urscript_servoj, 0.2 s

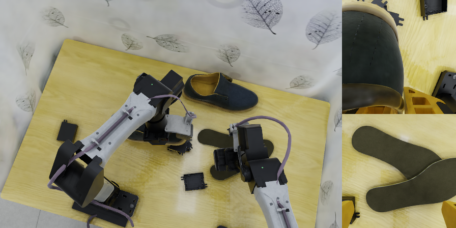R joints 26 72 51 -50 0 0, 240 -111 118, 29 14 -94, 44 -90 0, 87. L joints -19 90 73 -83 14 56, 208 117 142, -23 -17 -96, -93 -26 27, 6. Camera 29 23 1051, 27 9 -96, 32 -95 0
servoj([0.4531, 1.2533, 0.8968, -0.8804, 0.0077, 0.0016]) # right
rq_move(18) # right
servoj([-0.3342, 1.5708, 1.2738, -1.4427, 0.2458, 0.9722]) # left
rq_move(240) # left

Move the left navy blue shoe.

servoj([0.4531, 1.2531, 0.8968, -0.8815, 0.0077, 0.0015]) # right
rq_move(17) # right
servoj([-0.3342, 1.5753, 1.2566, -1.4243, 0.2449, 0.9720]) # left
rq_move(255) # left
